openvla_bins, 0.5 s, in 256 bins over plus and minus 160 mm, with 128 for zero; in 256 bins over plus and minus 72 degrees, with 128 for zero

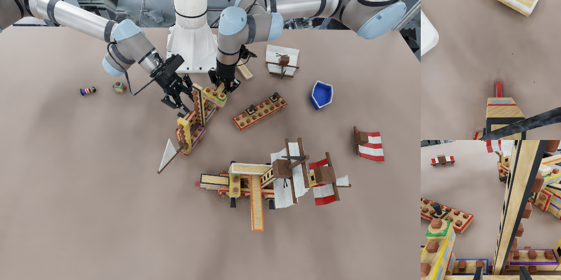R -72 -129 716, 61 65 45, -53 76 -38, 49. L 50 -209 819, -5 44 90, 84 50 -20, 32. Camera 704, 5 -42 -91

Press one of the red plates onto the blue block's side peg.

144 145 140 128 128 128 148 128 128 128 128 128 128 1
